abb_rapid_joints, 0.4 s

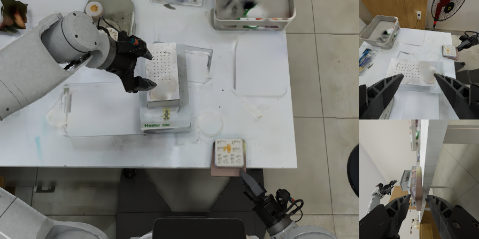R joints -143 -56 80 -98 97 8 51, 199 -153 8, 82 58 0, 0 0 -100, 38. L joints 144 40 -137 -98 -71 24 -46, 441 103 220, 9 -56 -82, -99 -16 0, 69. Camera 93 26 1042, 26 0 -97, 1 -100 0
T_ROB_R: MoveAbsJ [-142.5,-56.1,80.4,-98.4,96.9,8.3,51.1], vmax, fine, tool0;
T_ROB_R: g_MoveTo 38.3;
T_ROB_L: MoveAbsJ [144.3,39.9,-136.7,-98.3,-71.0,23.6,-45.5], vmax, fine, tool0;
T_ROB_L: g_MoveTo 68.6;

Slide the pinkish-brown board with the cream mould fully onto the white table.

T_ROB_R: MoveAbsJ [-144.9,-62.1,78.1,-98.0,95.2,1.8,51.5], vmax, fine, tool0;
T_ROB_R: g_MoveTo 60.0;
T_ROB_L: g_MoveTo 69.1;
